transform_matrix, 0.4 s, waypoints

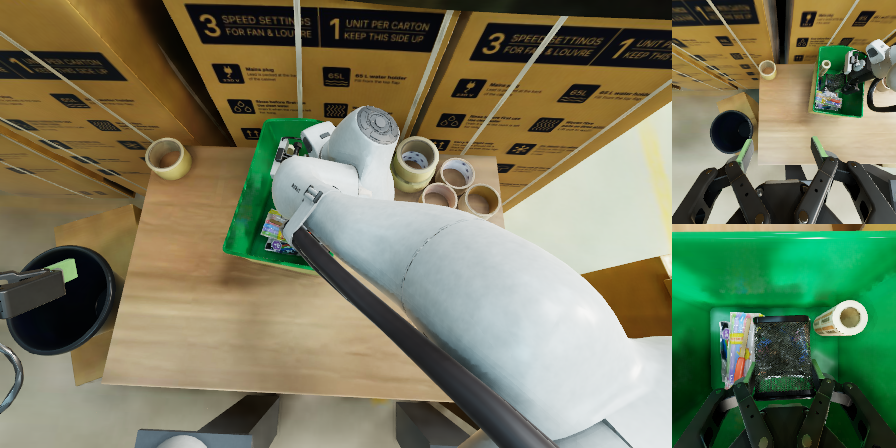R 593 78 73, 4 37 -93, 99 -14 -1, 77. L 350 366 400, 49 1 -87, 3 -100 0, 86. Camera 293 -1 796, 31 1 -95, 5 -100 0
right matrix: 0.132 0.990 0.044 0.593 0.918 -0.139 0.371 0.078 0.374 -0.008 -0.928 0.073; gripper: 0.077
left matrix: 0.869 0.033 0.494 0.350 0.029 -0.999 0.015 0.366 0.494 0.002 -0.869 0.400; gripper: 0.086

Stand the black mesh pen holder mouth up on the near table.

right matrix: 0.205 0.979 0.001 0.577 0.916 -0.192 0.352 0.061 0.344 -0.071 -0.936 0.231; gripper: 0.037
